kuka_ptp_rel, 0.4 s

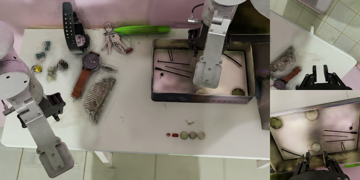R joints 116 20 -130 -71 19 -42 66, 495 -130 52, 0 0 -100, 15 99 0, 31. L joints -136 47 133 -116 -23 -5 -72, 330 197 73, 0 0 -100, -54 84 0, 17. Camera 138 -6 708, 37 4 -93, 2 -100 -4

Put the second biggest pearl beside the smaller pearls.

R: PTP_REL {A1 -1.01, A2 -0.07, A3 -0.33, A4 -0.64, A5 -1.55, A6 0.95, A7 -1.67}
R: GRIP(31.8)
L: GRIP(16.9)
